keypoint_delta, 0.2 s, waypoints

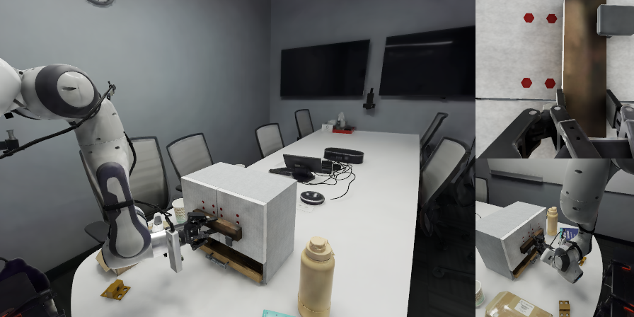R -98 475 720, 89 1 45, 0 100 -2, 43. Camera 664, -1 30 95, 100 3 0

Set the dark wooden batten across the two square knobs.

R499501499501542498501461499
